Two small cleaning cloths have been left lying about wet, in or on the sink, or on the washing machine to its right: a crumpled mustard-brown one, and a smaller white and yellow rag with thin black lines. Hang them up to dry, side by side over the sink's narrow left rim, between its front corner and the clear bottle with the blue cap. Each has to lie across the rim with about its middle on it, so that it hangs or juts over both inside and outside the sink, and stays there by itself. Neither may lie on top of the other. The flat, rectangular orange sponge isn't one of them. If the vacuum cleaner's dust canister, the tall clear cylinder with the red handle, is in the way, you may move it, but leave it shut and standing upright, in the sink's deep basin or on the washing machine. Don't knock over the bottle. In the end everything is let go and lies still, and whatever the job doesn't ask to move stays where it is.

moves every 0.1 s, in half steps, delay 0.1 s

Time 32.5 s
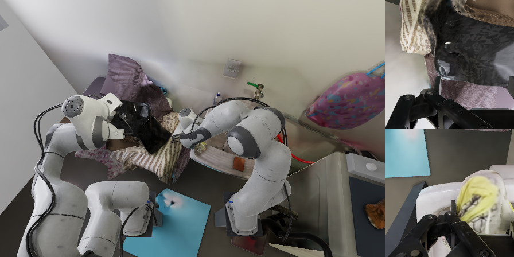C559 R511774379519598491541500591053e556626323 L415684373503589546400503500087e424639224

R501504496503496503509
R503504495
R505504495
R505502496
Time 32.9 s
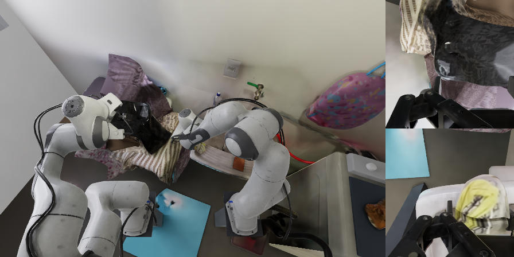C559 R511775379519598492541499591062e555626323 L415684373503589546400503500087e424639224

R505500496
R503496497
R501494498
R501494498
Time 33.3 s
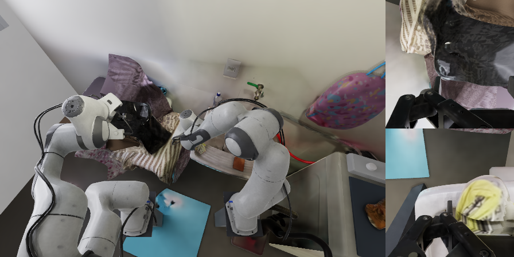C559 R512776378518598493540500592062e555626322 L415684373503589546400503500087e424639224

R500494500
R500494500500500500525
R500496500500500500525
R499498498500500500523
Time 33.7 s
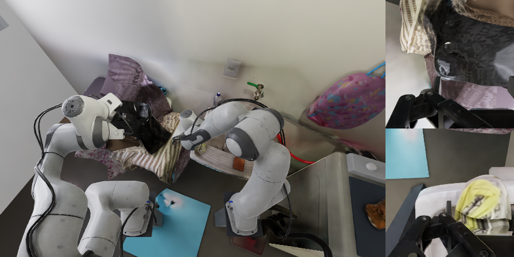C559 R512775378518598493540499592069e555625322 L415684373503589546400503500087e424639224

R501500498498500499514
R499502498498500499505
hold
hold
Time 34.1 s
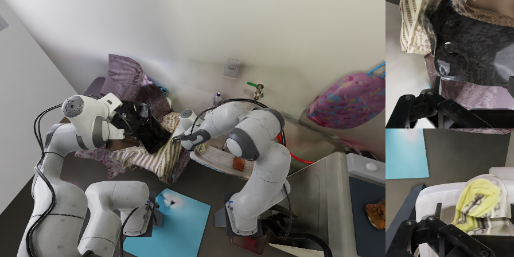C559 R512775378517598493540500592088e555625322 L415684373503589546400503500087e424639224

hold
hold
hold
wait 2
R497500503
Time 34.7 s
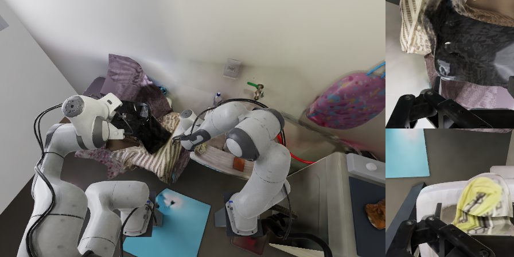C559 R512775378518598492540500592088e555625322 L415684373503589546400503500087e424639224

R497500505
R499502502
hold
R501504502
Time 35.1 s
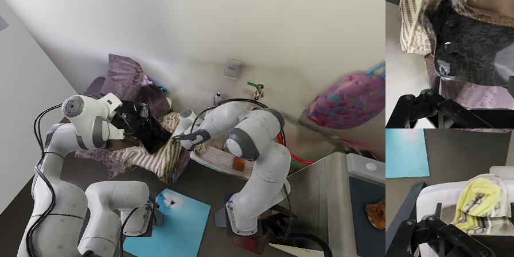C559 R512774378518598492540500592088e555625322 L415684373503589546400503500087e424639224

hold
hold
hold
hold
hold
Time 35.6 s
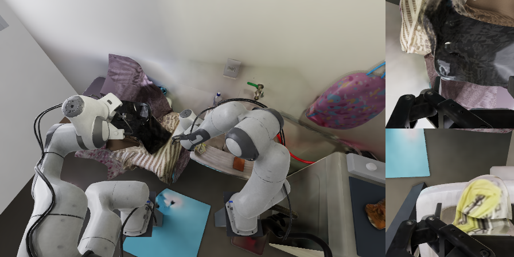C559 R512775378518598492540500592088e555625322 L415684373503589546400503500087e424639224

hold
R501452502
R498404501
R509362495
R524334489504498501500
R559336473505496503500
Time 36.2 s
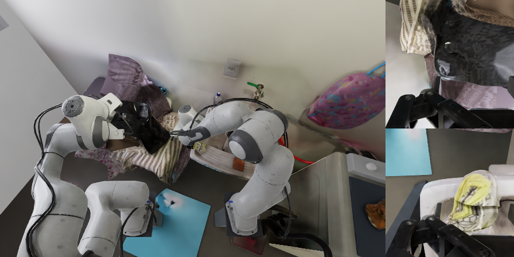C559 R511765379518598490540502592088e558622317 L415684373503589546400503500087e424639224

R588348457505494503500
R613368444503492503500
R626380437503492503500
R631388433505492505500
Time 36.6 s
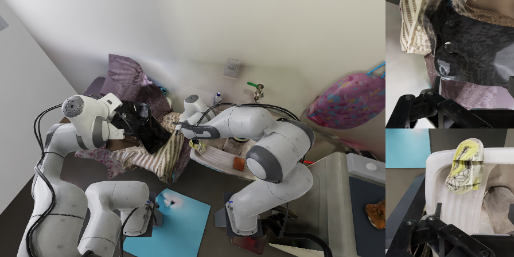C559 R520743377517598491537502593088e567614299 L415684373503589546400503500087e424639224

R631394433505492505500
R634400430505492505500
R634408430505494505500
R623424435506494507500
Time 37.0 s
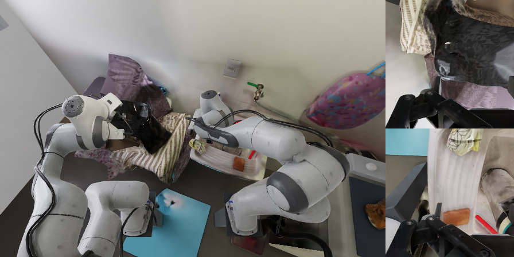C559 R538727369517598491532503595088e578612278 L415684373503589546400503500087e424639224

R609438443506494507500
R600450448505494505500
R576468460505496503500
R577472464506496500500
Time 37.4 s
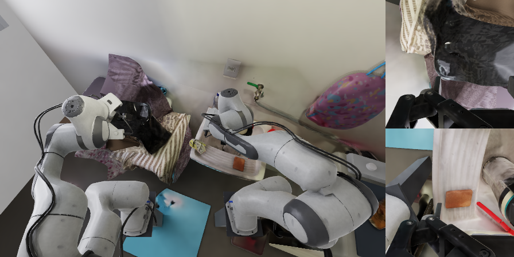C559 R553717362513599492530504595088e586615261 L415684373503589546400503500087e424639224

R584472467506494498500
R594470464506494498500
R577476471506496498500
R578476468506496500500
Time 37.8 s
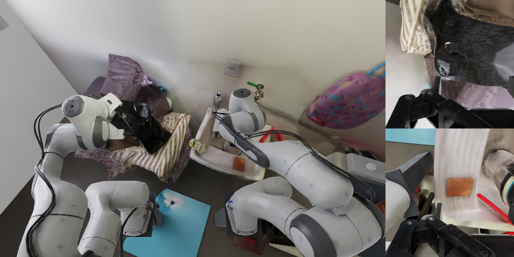C559 R563712358512599492527504596088e590619251 L415684373503589546400503500087e424639224

R584476467506494498500
R594474464504494499500
R579480470
R578482468504496501500
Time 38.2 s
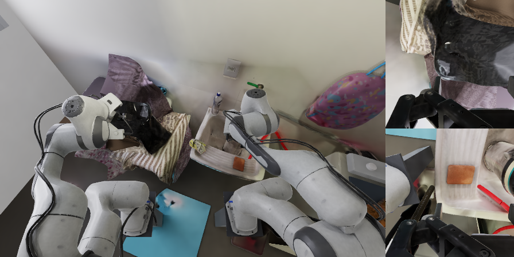C559 R574708354512599493525504597088e592624243 L415684373503589546400503500087e424639224

R584482465506496498500
R593482460504496499500
R576488467506496498500
R576488467506496500500
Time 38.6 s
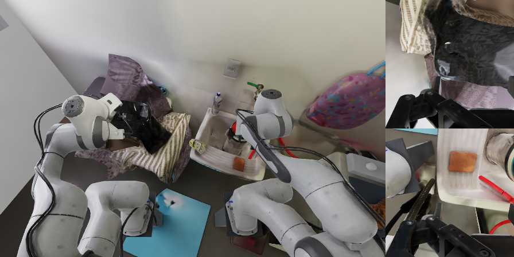C559 R585704350511599493523504597088e593629236 L415684373503589546400503500087e424639224

R579490464504496499500e493546444
R590490459504496499500e489546445
R576494467
R577494464504496499500
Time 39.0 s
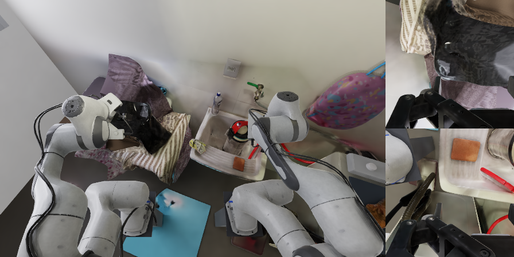C559 R595701345510599494521504598088e592633230 L415684373503589546400503500087e424639224

R579496464504494499500
R588494459504494499500
R572496466
R575496465
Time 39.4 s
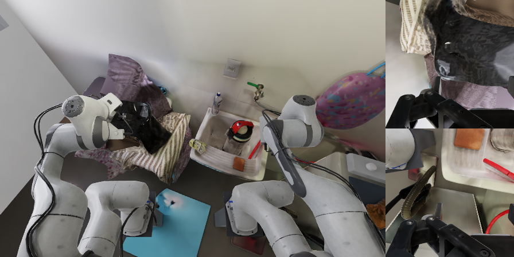C559 R606699340509599494519504598088e590638225 L415684373503589546400503500087e424639224

R579494464504496499500
R590494459502494499500
R574496467
R575496465e488522480
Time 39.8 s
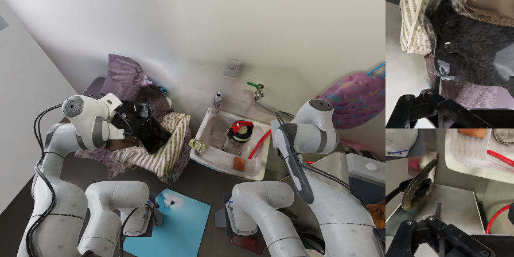C559 R617698335508600495516503599088e588642221 L415684373503589546400503500087e424639224

R579496464501496498500e487520483
R590498457501494498500
R573500465
R575502463
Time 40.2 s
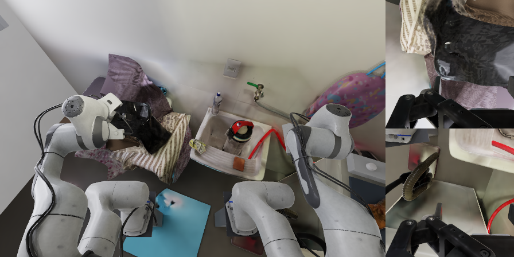C559 R627697329508600496514503599088e586644219 L415684373503589546400503500087e424639224

R579502462502496499500
R588502457502494499500
R573502465
R573504463e498508494
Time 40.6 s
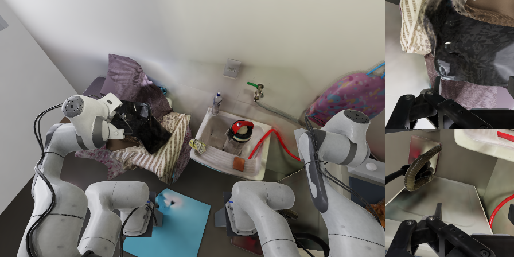C559 R638696324507600497512502599088e585645218 L415684373503589546400503500087e424639224

R579504462501496498500e499504498
R588506457499494498500
R573506465
R578508466
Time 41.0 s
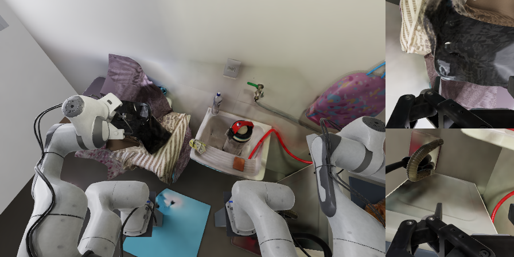C559 R648696318506600498509501600088e585646217 L415684373503589546400503500087e424639224

R582508465498496499500
R593508460
R578508468498496499500
R580508466
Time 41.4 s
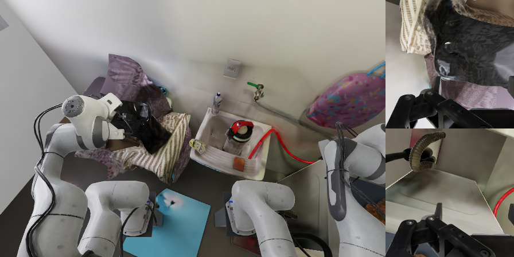C559 R658696312505600499507500600088e586647217 L415684373503589546400503500087e424639224

R586508464495494497500e517480516
R595508461495494497500e522476521
R579508472495496497500
R584508473497496497500
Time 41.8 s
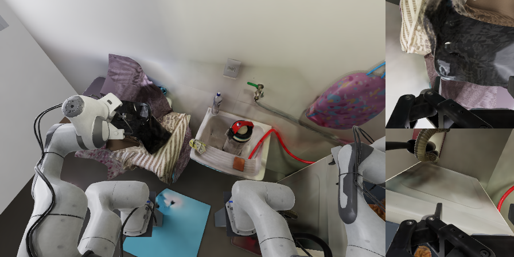C559 R668696305504600499505500600088e587646217 L415684373503589546400503500087e424639224

R590508473497496497500
R601510468497494497500
R585510479
R590510480
